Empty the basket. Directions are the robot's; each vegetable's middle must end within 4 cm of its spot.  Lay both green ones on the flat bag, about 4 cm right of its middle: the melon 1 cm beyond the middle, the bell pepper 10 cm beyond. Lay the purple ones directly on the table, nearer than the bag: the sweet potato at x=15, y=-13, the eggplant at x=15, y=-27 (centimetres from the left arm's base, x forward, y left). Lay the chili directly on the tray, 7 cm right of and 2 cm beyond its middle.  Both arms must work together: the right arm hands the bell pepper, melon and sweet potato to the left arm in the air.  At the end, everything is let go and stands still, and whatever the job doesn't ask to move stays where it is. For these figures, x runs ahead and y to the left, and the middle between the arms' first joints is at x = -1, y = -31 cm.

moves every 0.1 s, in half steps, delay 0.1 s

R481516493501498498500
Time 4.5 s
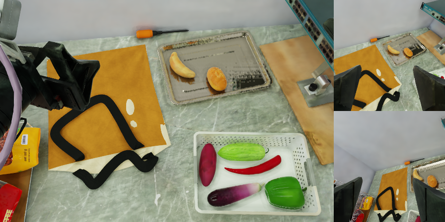C562 R562579328465496594571564530088 L460586321534515593594488467088

R463534486500496496500
R438556477501484487500
R430560471504476478500
R431556474509468469500
R430556476510460461500
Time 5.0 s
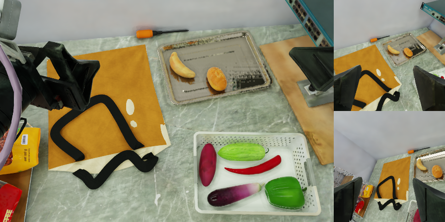C562 R550592323452504588571560536088 L460586321534515593594488467088

R426556474512454457500
R421560470510448457500
R418576467506444455500
R423586466504444455500
R438592466504446456500
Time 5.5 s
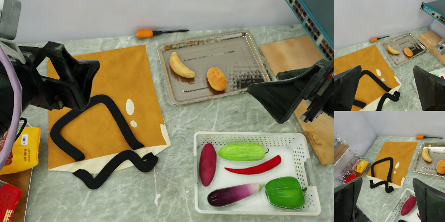C562 R536603318430515570569541560088 L460586321534515593594488467088

R451594464503448458500
R472596466502448460488
R483598466502446460488
R500604466502444460483
R513610464501442458491
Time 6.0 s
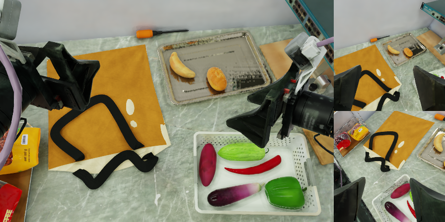C562 R529618314419532549558527577075 L460586321534515593594488467088

R532614465501440458485
R539614464499438457491
R545610461499434459485
R546602458500432460491
R546592458502432462485
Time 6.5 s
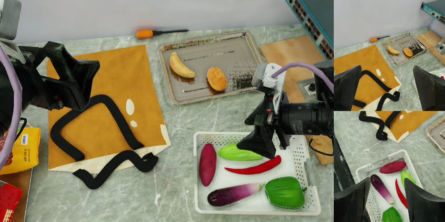C562 R537644310422560518533515593052 L460586321534515593594488467088

R547586460503432463491
R552588464502434467486
R558594471503440465492
R562592478502454473494
R562590478501466479500
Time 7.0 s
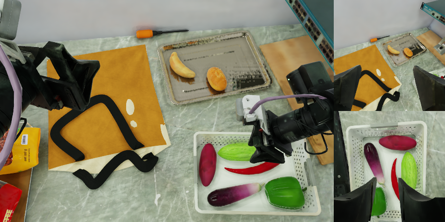C562 R544660307433574494503511599036 L460586321534515593594488467088

R555582478496480488500
R547568484497488492500
R527540491499492497500
R515520495
R506506496
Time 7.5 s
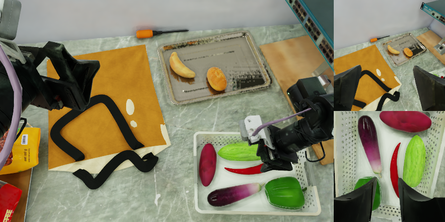C562 R552673306440579488493509599035 L460586321534515593594488467088

R504504491
R504504489494500500500
R504504489494500500500
R505504487492500499500
R505504487491500501500
R505504487491500501500
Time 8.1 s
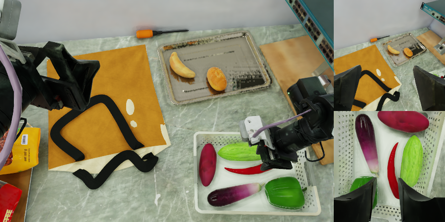C562 R552673306440579489492507599035 L460586321534515593594488467088

R505504487491500501500
R506502485491502501500
R504502484491502501500
R504502484491502501500
R504502484491502501500
R504502484491502501500
R504502484491502501500
R504502484491502501500
R503502486491502501500
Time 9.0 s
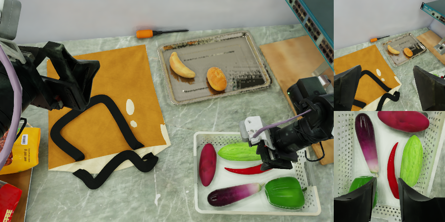C562 R553674306440579489491507599035 L460586321534515593594488467088

R503502486491502501500
R501500487493500502500
R500500489494500500500
R499500491
R499500491
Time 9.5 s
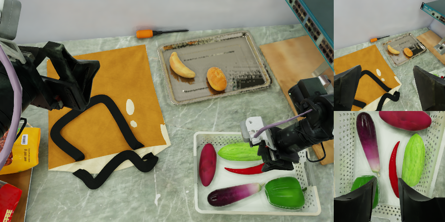C562 R553674306440579488492509599035 L460586321534515593594488467088

R499500491
R498500493
R491518495494504504500
R484534496495506507500
R480552497495508507500
R475556503498508510500
R475558510501506509500
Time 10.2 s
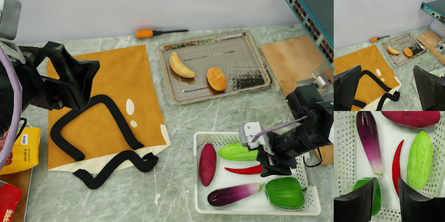C562 R553680304440579487494512599035 L460586321534515593594488467088

R477554510503504510500
R479538511503502510500
R481530512505502508500
R481526512505500508500
R481526506503500508500
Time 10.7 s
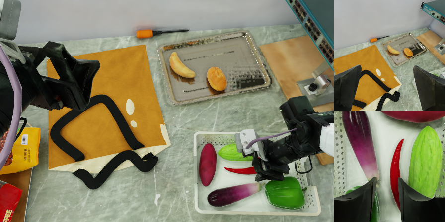C562 R553690304439579489497511599035 L460586321534515593594488467088

R481524504501500509500
R481516504501500509500
R485516499498500506500
R485514499498500506500
R485514501500500506500
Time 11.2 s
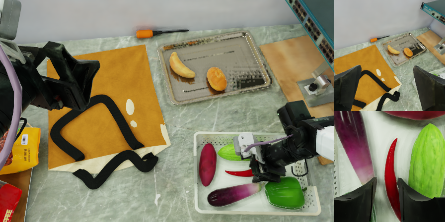C562 R553695304439578490497510599035 L460586321534515593594488467088

R485516499498500506500
R485510499498500506500
R485504501498500506500
R485502499
R485504499
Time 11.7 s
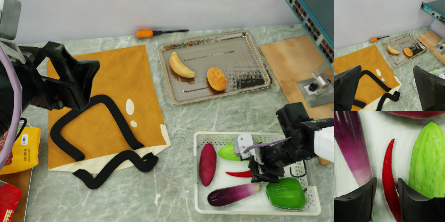C562 R552696304438578490497510599035 L460586321534515593594488467088

R486504497
R486502497
R486502497
R486502497
R486504497
R486504497
R486502497
R486502497
R487502495
R486504497
R486504497
R486502497
R486502497
R486502497
R486504497
R486502497
R486502497
R486502497
R486502497
R486504497
R488502498
R493502495
R496504494
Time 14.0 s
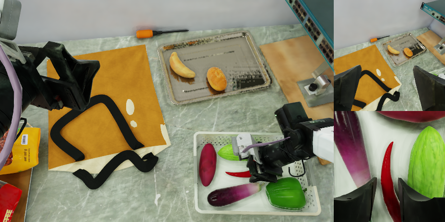C562 R551696305437577490497510599035 L460586321534515593594488467088

R496504494
R496504494497500501465
R496504494497500501465
R497502492497500501479
R497502492496500500482
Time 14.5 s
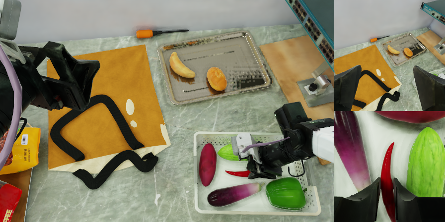C562 R551697305437577491497509600019 L460586321534515593594488467088

R497502492496500500482
R497502490496500500482
R497502490
R497502490
R497502490
R497502490
R498480493
R498458495
R498424499
R498392512
R494376534504502500490
R494380538503506499490
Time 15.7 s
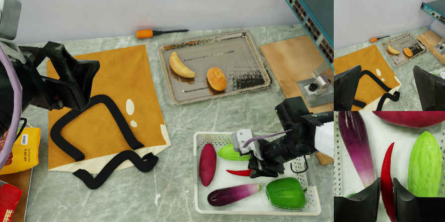C562 R550687307437577489497511599019 L460586321534515593594488467088

R492402544495516490490
R493418553491524484490
R491440569488538474490
R495458586485550466490
R497472597486562463490
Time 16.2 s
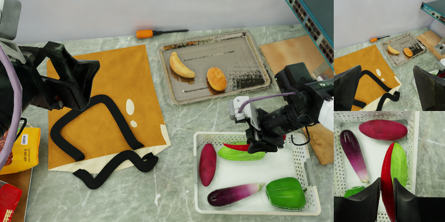C562 R546673319441581495510514599019 L460586321534515593594488467088

R498476606489568462490
R499478609495574464490
R500476613500576466490
R500474613505578470490
R499472615508580473490
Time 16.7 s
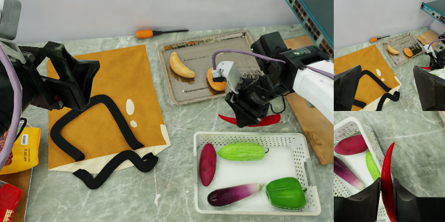C562 R542672335456590505545517588019 L460586321534515593594488467088

R503472617511582476490
R507474616515582478490
R514478616516582480490
R519480614519582484490
R525484614522582487490
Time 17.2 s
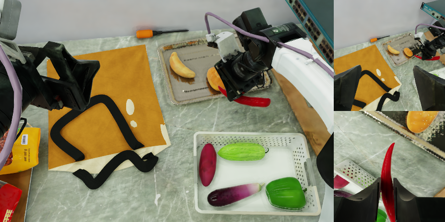C562 R540671355474594523579508560019 L460586321534515593594488467088

R530486612525582490490
R536488614529582492490
R538486619534582494490
R543486623537580497490
R550486626543580499490
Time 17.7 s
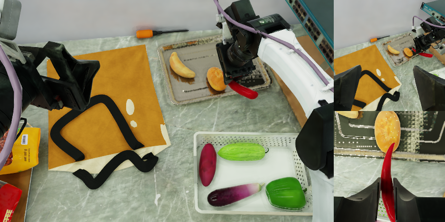C562 R541676372493593537598501518019 L460586321534515593594488467088

R556486628546582503490
R560486630547582505490
R557494637549576506490
R556502641549570506490
R551516635542554503490
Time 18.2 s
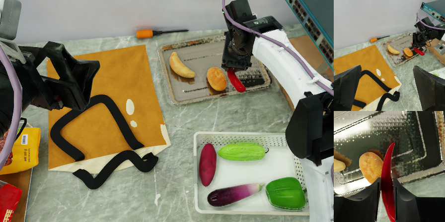C562 R546684388507586550598504478019 L460586321534515593594488467088

R547526625534540500490
R539524605529526496490
R536518584526518495490
R531500565522514493490
R529488558521512495490
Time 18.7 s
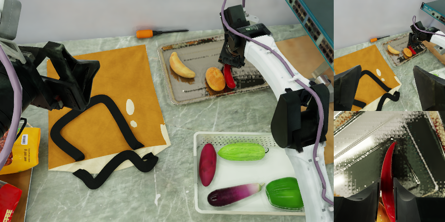C562 R547697401512583554594508467019 L460586321534515593594488467088

R532484546517512494490
R535484532514512492490
R536484529514512492490
R537484527512512492490
R537484527512512492490
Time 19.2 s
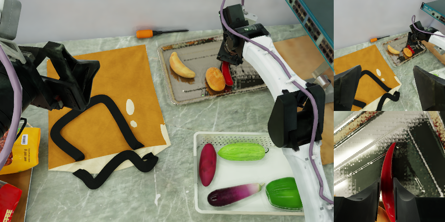C562 R547697404512581557594510467019 L460586321534515593594488467088

R537484527512512492490
R537484527512512492490
R537484527512512492490
R537484527512512492490
R537484527512512492490
R536484524511510493490
R529484520508508495490
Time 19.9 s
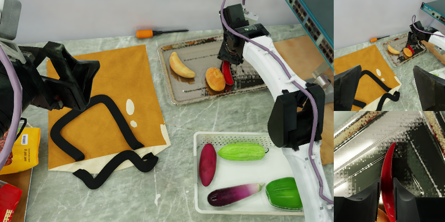C562 R549697405514580558593509465018 L460586321534515593594488467088

R520486514508506497490
R507486509505502498490
R500488506
R499488504
R498488506
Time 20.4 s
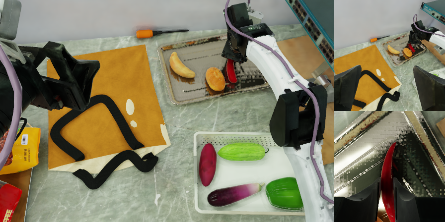C562 R552696407517579559592508463018 L460586321534515593594488467088

R496488505
R499488504
R499488504
R497488503
R497488503
R497488503
R497488503
R497488503
R497488503503500497524
R497488503503500497524
R497488503503500499522
R497488503
R495486502
R496488500
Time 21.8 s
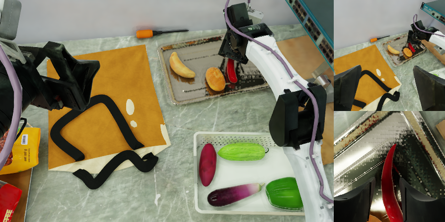C562 R552696407517578560592508462041 L460586321534515593594488467088

R497488497
R497488497
R497488497
R499464487
R502440477
R499412459
R494386442501498498500
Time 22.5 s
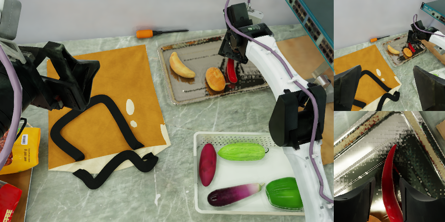C562 R552697406518579558592507462041 L460586321534515593594488467088

R482364429501490496500
R466348427506480496500
R450358419502464490500
R434380409495450485500
R426408397488438481500
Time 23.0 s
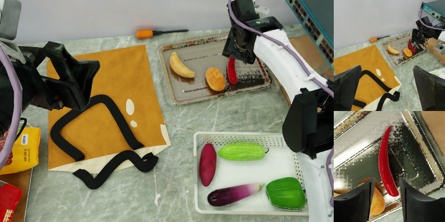C562 R551682395516580557595504468041 L460586321534515593594488467088

R425430388483432478500
R425438382482426480500
R424432384484424481500
R424426384486422482500
R426422384487422484500
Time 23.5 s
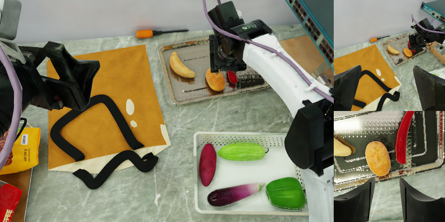C562 R538676378507585552599489504041 L460586321534515593594488467088

R432426380489422485508
R443432374489422485508
R460438369488424487510
R472440370490424488505
R493444371493424491508
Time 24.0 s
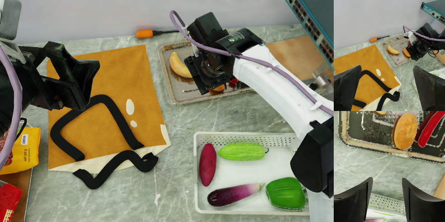C562 R527669359496589545587481546051 L460587321534515593594488467088

R509448371493424491505
R525454373494422493508
R531456379497420497505
R538464378497416497508
R539468380498414499505
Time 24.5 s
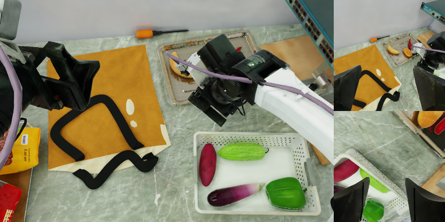C562 R534664335487593534557479579063 L460587321534515593594488467088

R540474385499414502508
R541484385497416501505
R544500395497426501506
R546516406497436503500
R549536427497452503500
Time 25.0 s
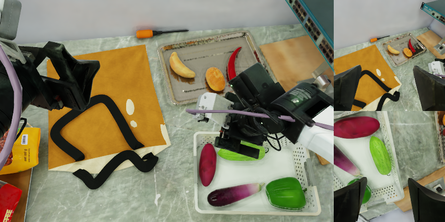C562 R544663317477594526519478596073 L460587321534515593594488467088

R547548445496462505500
R532548467500472506500
R519546484501480509500
R501524492504484512500
R491506495504486512500
